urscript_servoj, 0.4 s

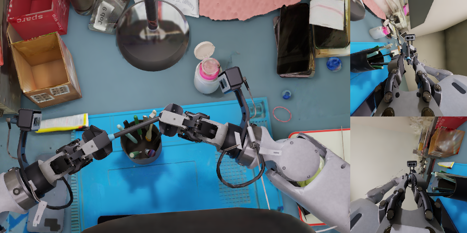R joints -62 -48 33 -95 35 -26 23, 376 15 217, 34 93 14, 18 8 -98, 8. L joints 65 -23 -23 -107 -33 -41 -4, 338 123 221, 50 -86 4, -19 -7 98, 18. Camera 189 1 1022, 23 -1 -97, -4 -100 0
servoj([-1.0862, -0.8331, 0.5794, -1.6564, 0.6185, -0.4618, 0.4098]) # right
rq_move(238) # right
servoj([1.1402, -0.3987, -0.4064, -1.8596, -0.5710, -0.7180, -0.0627]) # left
rq_move(217) # left

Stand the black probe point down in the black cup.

rq_move(255) # right
servoj([1.1466, -0.3811, -0.4052, -1.8579, -0.5748, -0.7352, -0.0668]) # left
rq_move(210) # left
